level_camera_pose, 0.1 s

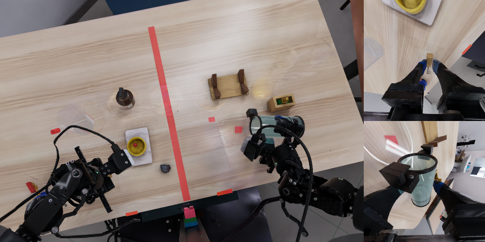R 246 722 139, 3 67 74, 17 -74 65, 60. L -196 721 5, 2 100 2, 51 1 -86, 13. Camera 779, 1 98 21, 100 -1 0
R562681285503567574517426565060 L451680251502600502551501414013

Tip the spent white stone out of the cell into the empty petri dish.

R562681285504566575517426565019 L453687252499600500552500414000
